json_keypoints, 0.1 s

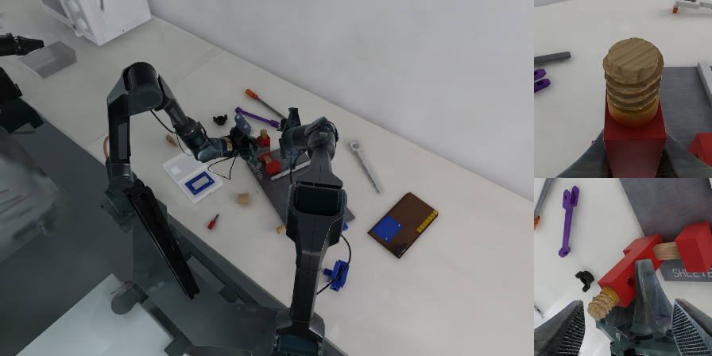R 379 64 148, 16 66 -74, -64 -50 -58, 59. L 381 137 65, 83 -28 -48, -32 -95 1, 24. Camera -153 -356 907, 44 39 -81, 67 -75 0
{"right": {"points": [359.6, -14.7, 236.0, 403.8, 84.0, 170.7, 353.5, 44.2, 124.4]}, "left": {"points": [281.3, 170.9, 122.7, 374.1, 116.1, 65.5, 388.0, 157.7, 65.0]}}

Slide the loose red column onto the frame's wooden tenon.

{"right": {"points": [359.6, -14.9, 236.3, 404.1, 83.9, 171.0, 353.2, 43.8, 124.4]}, "left": {"points": [281.1, 170.9, 121.8, 376.8, 124.4, 65.3, 383.6, 143.1, 65.0]}}
